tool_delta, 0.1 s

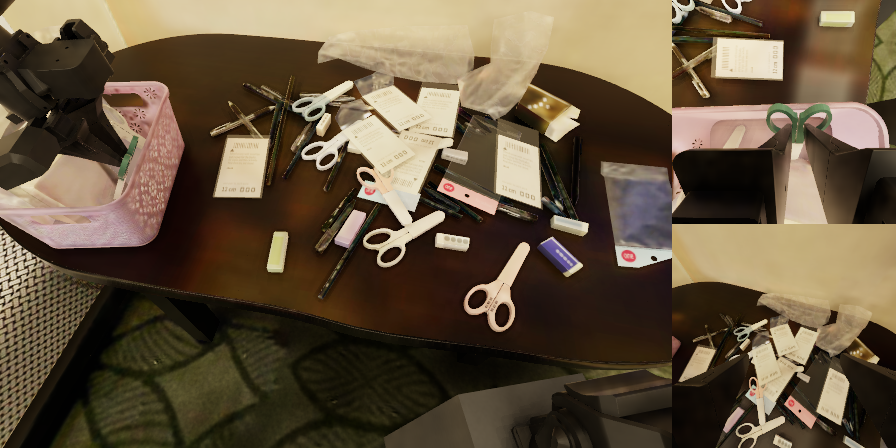R 147 131 350, -14 65 75, 98 0 18, 85. L -261 300 305, 40 92 1, 1 1 -100, 9. Camera 405, 0 83 56, 100 0 0

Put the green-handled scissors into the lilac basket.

R500500500500500500500 L500498503500502498491
